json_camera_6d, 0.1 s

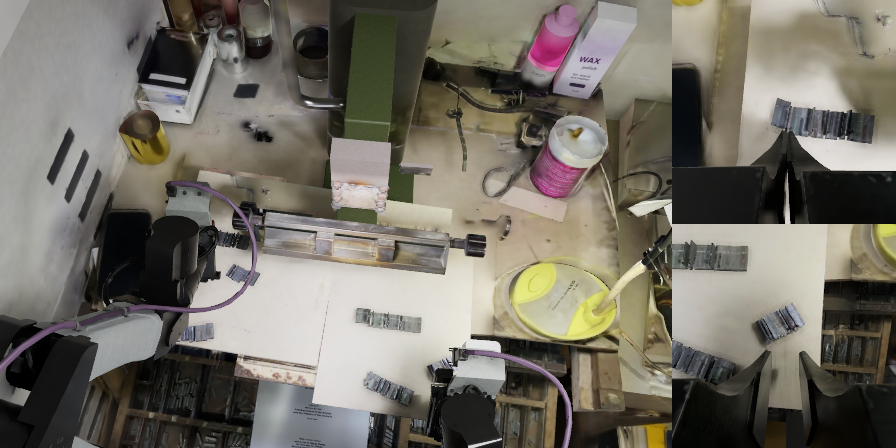R 160 231 848, 5 -49 87, 100 7 -2, 22. L -211 30 958, 3 -51 86, 100 7 0, 0. Camera 901, 2 -43 -90
{"right": {"position": [0.160, 0.231, 0.848], "rotation": [0.057, -0.867, -0.495, 0.997, 0.074, -0.015], "gripper": 0.022}, "left": {"position": [-0.211, 0.030, 0.958], "rotation": [0.063, -0.854, -0.516, 0.997, 0.071, 0.005], "gripper": 0.000}}

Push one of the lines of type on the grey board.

{"right": {"position": [0.159, 0.228, 0.847], "rotation": [0.056, -0.862, -0.504, 0.997, 0.073, -0.015], "gripper": 0.023}, "left": {"position": [-0.209, 0.031, 0.958], "rotation": [0.062, -0.856, -0.514, 0.997, 0.076, -0.007], "gripper": 0.000}}
